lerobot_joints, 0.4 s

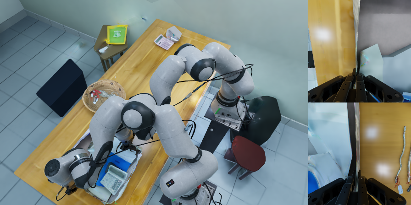R joints 40 44 17 -95 -21 130 67, 388 223 38, 1 -12 -99, 1 -99 12, 9. L joints 151 -48 -123 -121 -60 132 66, 487 562 38, -1 -2 -100, 0 -100 2, 6. Camera 3 560 1229, 29 -47 -83, -86 -51 -1
{"right_j1.pos": 40.2, "right_j2.pos": 43.8, "right_j3.pos": 16.8, "right_j4.pos": -95.0, "right_j5.pos": -21.1, "right_j6.pos": 130.3, "right_j7.pos": 66.8, "right_grip.pos": 11, "left_j1.pos": 150.7, "left_j2.pos": -48.4, "left_j3.pos": -122.9, "left_j4.pos": -120.6, "left_j5.pos": -59.9, "left_j6.pos": 132.1, "left_j7.pos": 65.7, "left_grip.pos": 7}

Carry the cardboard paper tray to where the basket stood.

{"right_j1.pos": 40.3, "right_j2.pos": 44.1, "right_j3.pos": 16.9, "right_j4.pos": -94.1, "right_j5.pos": -20.6, "right_j6.pos": 129.0, "right_j7.pos": 66.4, "right_grip.pos": 32, "left_j1.pos": 150.9, "left_j2.pos": -48.4, "left_j3.pos": -122.6, "left_j4.pos": -120.4, "left_j5.pos": -60.2, "left_j6.pos": 131.3, "left_j7.pos": 66.0, "left_grip.pos": 32}
